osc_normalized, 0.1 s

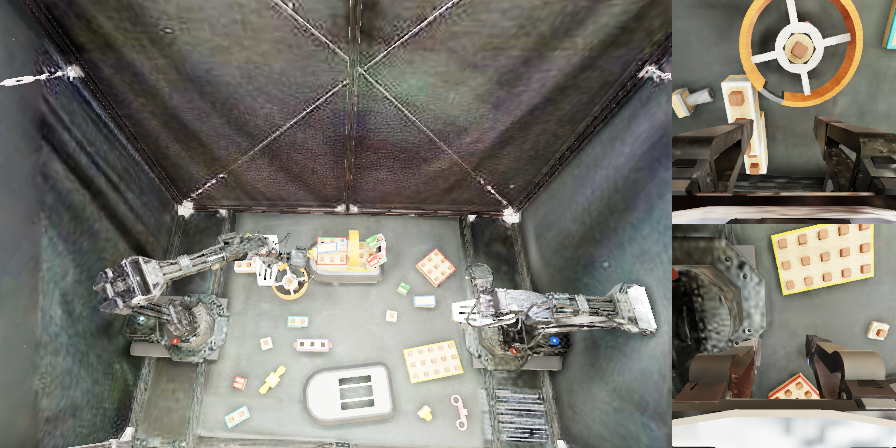R 2 -335 198, 0 0 -100, -1 100 0, 40. L 163 237 113, 2 3 -100, -100 -3 -2, 52. Camera -219 19 1228, 44 2 -90, 3 -100 0

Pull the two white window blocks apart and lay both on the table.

[0.000, 0.000, 0.000, 0.000, 0.000, 0.000, -0.53, 0.055, 0.061, 0.000, 0.014, 0.004, 0.008, -1.00]
